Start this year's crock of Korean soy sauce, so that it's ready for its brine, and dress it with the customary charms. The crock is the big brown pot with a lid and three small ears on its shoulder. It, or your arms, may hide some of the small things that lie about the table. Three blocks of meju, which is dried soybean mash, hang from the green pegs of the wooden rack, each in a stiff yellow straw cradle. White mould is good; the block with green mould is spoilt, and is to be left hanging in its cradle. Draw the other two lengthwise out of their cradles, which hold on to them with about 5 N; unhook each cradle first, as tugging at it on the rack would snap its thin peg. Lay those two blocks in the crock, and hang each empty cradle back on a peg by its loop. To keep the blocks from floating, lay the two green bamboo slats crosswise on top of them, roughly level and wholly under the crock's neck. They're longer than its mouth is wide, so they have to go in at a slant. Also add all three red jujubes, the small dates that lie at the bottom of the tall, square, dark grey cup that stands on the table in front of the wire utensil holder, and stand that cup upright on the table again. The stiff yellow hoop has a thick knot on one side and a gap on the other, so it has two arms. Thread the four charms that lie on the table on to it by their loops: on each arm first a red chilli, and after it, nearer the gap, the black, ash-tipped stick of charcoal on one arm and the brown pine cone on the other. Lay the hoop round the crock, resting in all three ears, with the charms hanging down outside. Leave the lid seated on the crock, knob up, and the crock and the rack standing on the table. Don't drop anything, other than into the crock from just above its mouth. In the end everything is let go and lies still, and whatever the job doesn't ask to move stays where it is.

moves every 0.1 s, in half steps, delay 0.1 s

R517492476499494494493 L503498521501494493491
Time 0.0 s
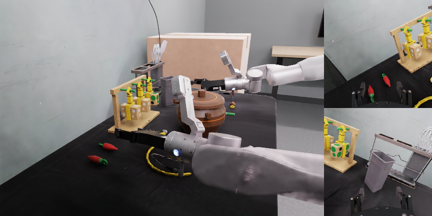C521 R527572493402514512507468595071e669541473 L477568388425511565564536568071e586542295

R535484454498490487493 L508496538504488485491
R545480442497488484495 L514486556507488483494
R529488463497492490500 L510488538505494491500
R526486463500490491491 L508488538505494491491
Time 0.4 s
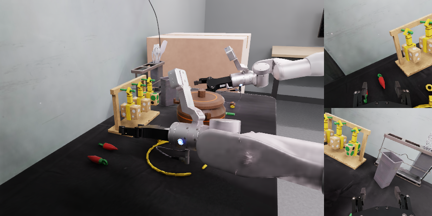C521 R533569484403522506499470595064e676538475 L478568394421517559562529573063e587544299

R534484452497488486492 L507494541504488485491
R541476439497486484494 L512486556507488483493
R526484463499492489500 L508488538505494491500
R520484459499490489491 L508488538505492491495
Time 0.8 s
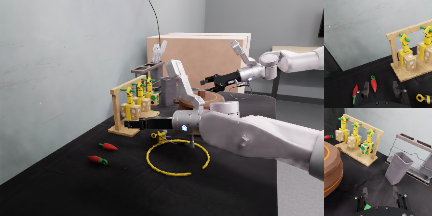C521 R539566475405530498489472595057e681534479 L480567401419523554558522578054e587547307

R523482446497486484491 L508492543504488485495
R526472436497484481494 L513486558507488483500
R519470435497484481493 L511486559507486483500
R509466433497482479494 L513488563506484481500
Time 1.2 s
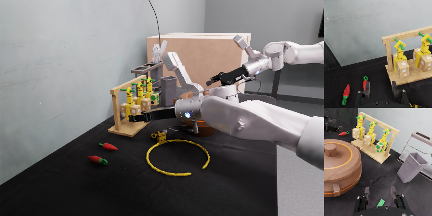C521 R544563464410542489477476594047e682531482 L481566409417530547553514584050e588549316

R505470442498484483500 L512488556507488483500
R492466444498484483500 L512486556507488483500
R487468437497482479500 L510490556505484479500
R481464444496484487500 L511488555506488481500
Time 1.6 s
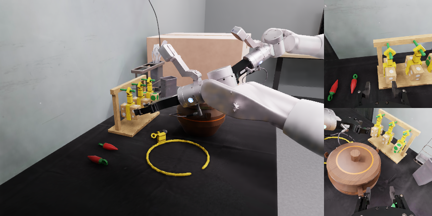C521 R545558452420555478463483591043e675530484 L484565420417540540545505589050e588550330

R473466449496484487500 L504490531505494491500e484490526
R465472448496484482500 L500496509e479494493
R460466451497486484500
R475478472498492492500
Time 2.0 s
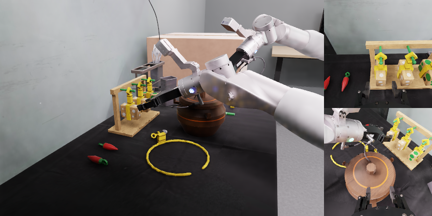C521 R540553441430564467451491587043e661530486 L485564425418544537541500591050e587548337

R479484479499492494500
R480490478499492489500e452476510 Le485496487
R475484477498492492500e449472510 Le483496484
R479486484499494494500
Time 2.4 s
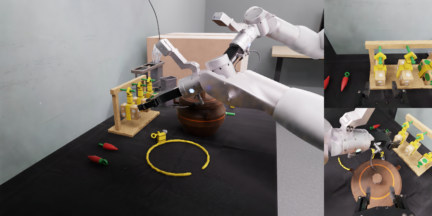C521 R536550436437568462446496584043e650528486 L485564425418544537541500591050e585548336

R484492486499496494500
R487492487
R489494487500496496500
R490494489500496496500e478474511 Le484494486
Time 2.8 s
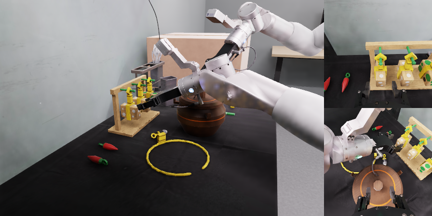C521 R533548434440570460443498582043e643525487 L485564425418544537541500591050e584547335

R489494492498496496500e479470512 Le481494485
R489496496 L496498497
R496498500
hold
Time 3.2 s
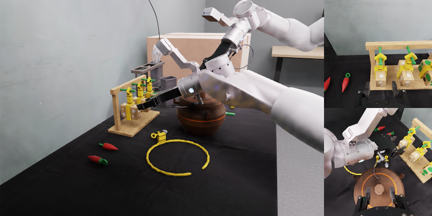C521 R531547432442571459442500581043e640521488 L485563425418544537541500591050e583547334

hold
hold
hold
hold
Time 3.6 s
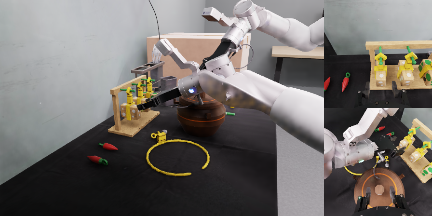C521 R531547432442571459442500581043e640521488 L485564425418544537541500591050e582547334

hold
hold
R496510497 L487512506
R494520496 L477524512
R493528495 L471528514
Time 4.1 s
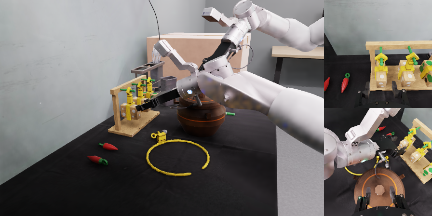C521 R530548431442570458441500581043e640521488 L483565425418544537541500591050e581546334

R496528496e497494504 L474522515
R496520497e496488506 L481514512
R496518502 L485506510e479488502
R495518503 L485502510e476486501
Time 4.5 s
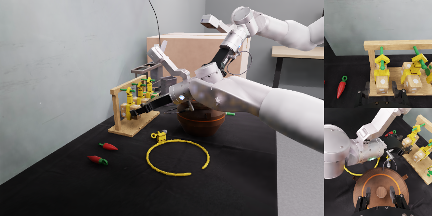C521 R530552430443570458441500581043e640521488 L478569428418544537541500591050e578544337

R496518500 L481500507
R497512499 L489500505
R497512499e496490504 L493500508
R496514497e495488507 L491500509
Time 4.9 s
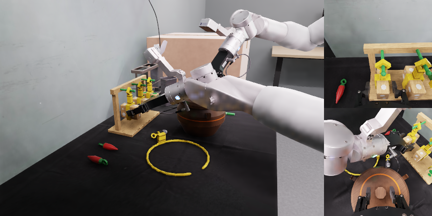C521 R529555430443570458441500581043e639521488 L475570429418544537541500591050e575542338

R496518502 L489500510
R496514502 L488498508
R497508504502500499494 L495498507500502500494e486492498
R498504501502500499494 L500498504500502500494e488494495
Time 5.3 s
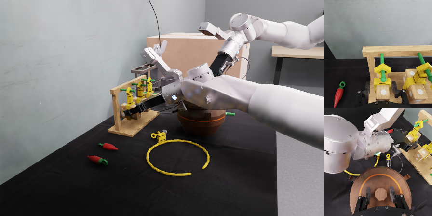C521 R528557430443571458441500581042e639520488 L474570430418544537541500591049e574541339

R500502500500500500488 L500498500499500503488
R500500500500500500488 L500498500501500502488
R498502501500500500488 L501500502500500500488
R499500503500500500488 L500502500500500500488
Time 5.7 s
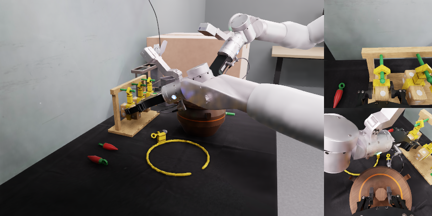C521 R528558430443571459441500581028e639520488 L473570430418543537541500591036e572540338

R500500500500500500488 L500502500500500500488
R500500500500500500488 L500500500500500500494
R500500500500500500494 L500500500500500500494
R500500500500500500494 L500500500500500500494
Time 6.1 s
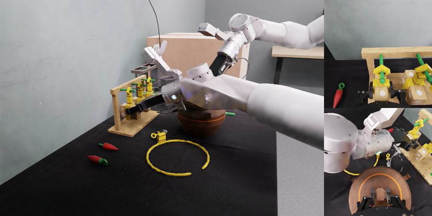C521 R528558430443571459441500581024e639520488 L473570430418543537541500591034e572540338

R500500500500500500494 L500500500500500500504
R500500500500500500504
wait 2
R500482500500500500507 L500498500500500500507
R500464500 L500494500
R509460522 L504494498
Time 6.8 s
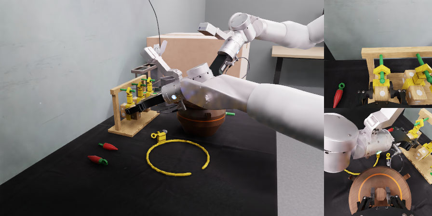C521 R529556430444572459441500581024e639519489 L473570430418544537542500591034e573540338

R519468544 L509496496
R545484542500498500500 L509498496
R563490518500494500500e560468535 L509498496
R567498505500494500500e557470530 L507496496e494498487
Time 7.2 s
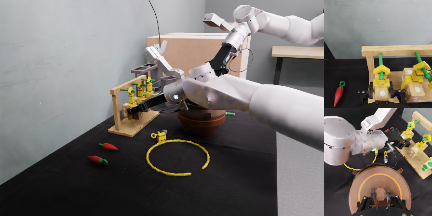C521 R535551435444571457440501580024e645515493 L475569430418544537542500591034e573541337

R565496506503494501500 L506498495e493498486
R571490499500494500500 L504496496
R572488496500494500500 L505496497
R572492498500494500500 L508498498
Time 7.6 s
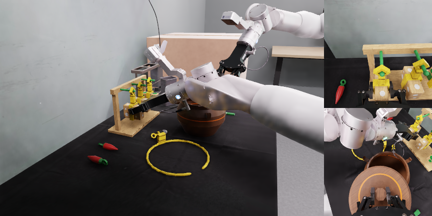C521 R548550435446571455436500577024e657510498 L476569429418544537541500591034e573541335

R574496497 L510500497
R572498498500496500500 L510498497
R568512498500494500500 L509500496
R568528498500494500500 L507498496
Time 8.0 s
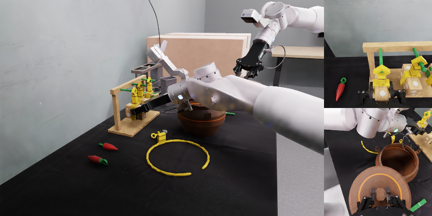C521 R562549435447571453434500575024e669505500 L478569428418544537541500591034e574542334

R564536499501494497500 L507498496
R547552499 L511498495
R527566500499496498500 L513500494
R520574499499496498500 L514500493
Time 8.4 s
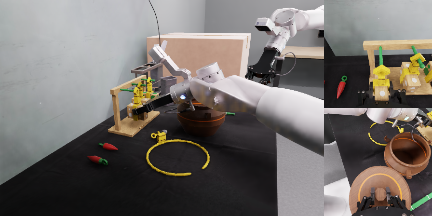C521 R572555434448571452431499573024e678500500 L479569427418543537541500591034e575543333

R512576501499496498500 L510498497
R505570497 L504498500e492496493
R505564497499498498500 Le490494494
R504546498 L496494500
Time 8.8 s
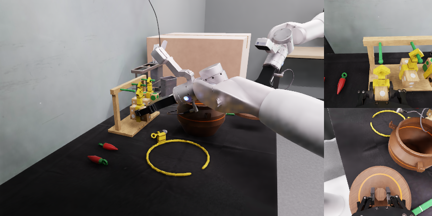C521 R574570434450571450429499570024e678503499 L481570427418544537541500591034e575543332

R502538499 L498494501
R499532498 L498496501
R501530497499498498500
R501522497
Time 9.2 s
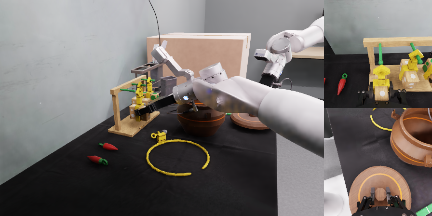C521 R574578434451571450429500570024e677506499 L481569427418544537541500591034e574543331

R500512500
R500510500
R499514498
R501516497
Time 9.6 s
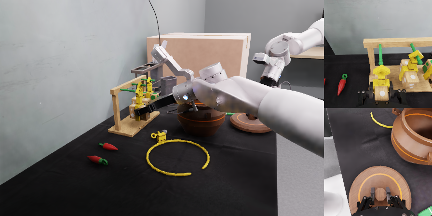C521 R574581435451571450428500570024e676508498 L481569427418543537542500591034e574543331

R501516497
R500514500
R501508497
hold
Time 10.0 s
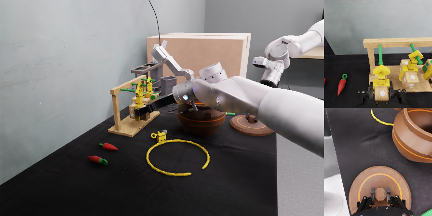C521 R574583434451571450428500570024e675509498 L481569427418543537542500591034e574543331

hold
hold
R499500498500500500520 L525492488500504500490
R500500500500500500520 L553484476503506501490
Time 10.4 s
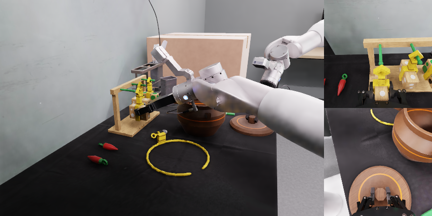C521 R574584434451571450428500570027e675509498 L482568426418543538542500591034e575543330

R500500500500500500515 L544488481503506501490
L542482481503510501490
R501498502 L548464479504514503490
L555456475506516504490
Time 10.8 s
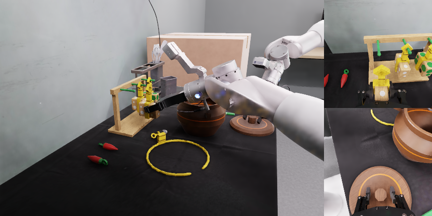C521 R574583434451571449428500570044e675509498 L491564423420542543547499588034e578545321

R500464504502496499500 L567450469507520505490
R498430510504490498500 L580446463508524507490
R478426504507484501500 L577454466508524507490
R463446498511480499500 L569466473507520505490
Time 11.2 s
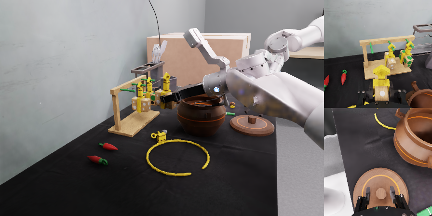C521 R575576435455573448425501566044e674506499 L504554417426536557560497580034e581544305

R459456489511480499500 L565474474506518504490
R458456492509480500500 L569480477506520504490
R462458490509478500500 L570484479506520504490
R460458491511478499500 L571488481504520504490
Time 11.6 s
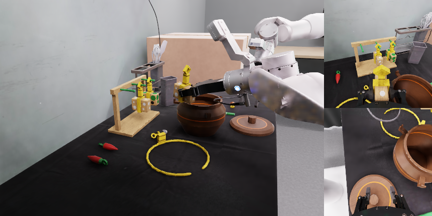C521 R568568433465577447416498554044e664507499 L518548413434530569571495571034e585539291

R459458489510478497500 L572490482505522506490
R457456490510478497500 L574494483507524505490
R460460491511480499500 L569500486507522505490
R457454490511476499500 L571504490507524505490
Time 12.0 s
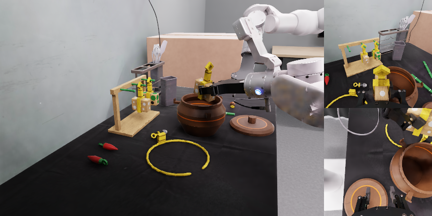C521 R562561431474581448409497541044e652507499 L530546410443524579580494560034e588533280

R454450487512472496500 L575506494508528507490
R461460493511480499500 L553508494504520504490
R460460491511480499500 L537510502504522504490
R459454489512474496500 L535504512508528507490
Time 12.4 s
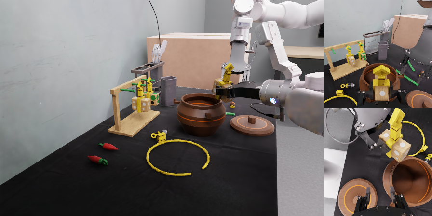C521 R554552428485586451403497523044e635500496 L544546409458516589590495543034e589526273

R463460489509482500500e440436483 L519506506504518504490
R465464493509484500500e448428481 L499504512504516504490
R468466498512480496500 L492500520507520505490
R464460491510480497500 L483502520507520505490
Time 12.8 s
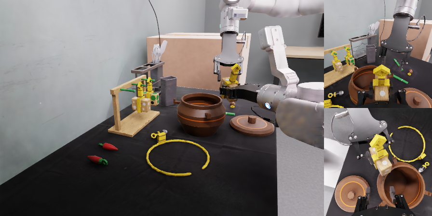C521 R547545426494589455400498508044e624490492 L548547412472511595596497528034e587525273

R479478497506490499500 L488500512506510504490
R483482497504492500500e478452482 L486498512504508503490
R483482497506490499500e476446478 L489498514504510503490
R479480499509490500500 L483498515504510503490
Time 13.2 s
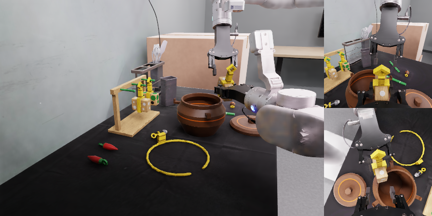C521 R543541425499591458400499499044e617483487 L546547415481507598598498519034e585527276

R486484498504492498500 L488500512504508503490
R489486496502494499500 L489498510504506503490
R488486499504494500500 L491498509503506501490
R490488498504492498500e485458478 L492498511503506501490
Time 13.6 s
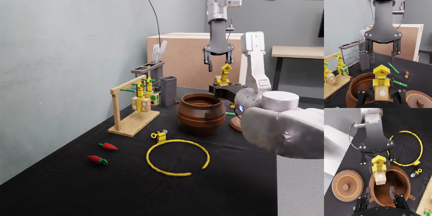C521 R540538424502592461400499494044e613476483 L543547417486505599599500514034e582529279

R490488498504494498500 L492498511503506501490
R490490503 L495500507
R496494500 L496498504
Re499482494
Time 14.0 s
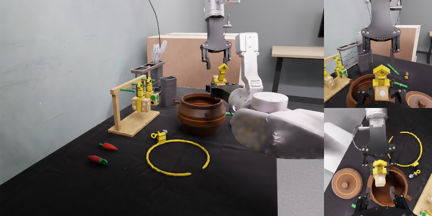C521 R539536424504593463400500491044e610470479 L542547418489503599599500511034e581530281

Re499484494
hold
hold
hold
